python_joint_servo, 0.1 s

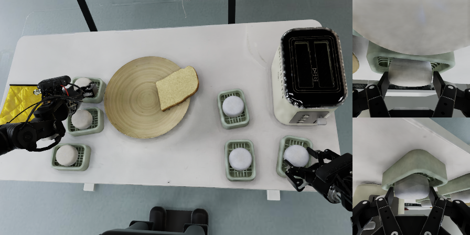R joints 28 -65 -7 66 -98 -29 26, 299 -424 45, 62 34 -71, -48 88 0, 71. L joints -59 17 22 -50 48 12 21, 541 267 47, 70 10 -70, -15 99 -1, 70. Camera 146 -202 863, 32 15 -94, 3 -99 -15
right.servo_j([0.492, -1.129, -0.120, 1.160, -1.704, -0.509, 0.455])
right.gripper.move(0.071)
left.servo_j([-1.035, 0.292, 0.384, -0.866, 0.839, 0.201, 0.358])
left.gripper.move(0.070)

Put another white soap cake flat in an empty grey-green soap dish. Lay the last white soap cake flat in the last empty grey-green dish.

right.servo_j([0.494, -1.132, -0.121, 1.164, -1.704, -0.508, 0.455])
right.gripper.move(0.087)
left.servo_j([-1.035, 0.292, 0.384, -0.867, 0.839, 0.201, 0.358])
left.gripper.move(0.087)
